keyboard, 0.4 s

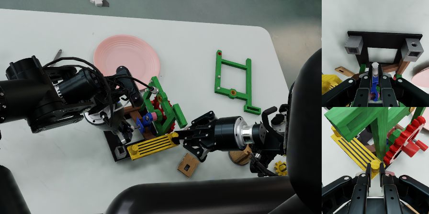R 251 749 331, -63 76 18, 36 8 93, 16. L 131 796 361, 50 85 14, -40 9 91, 12. Camera 857, 23 85 47, 96 -27 0

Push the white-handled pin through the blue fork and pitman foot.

R> x15 L> d8 w4 x12
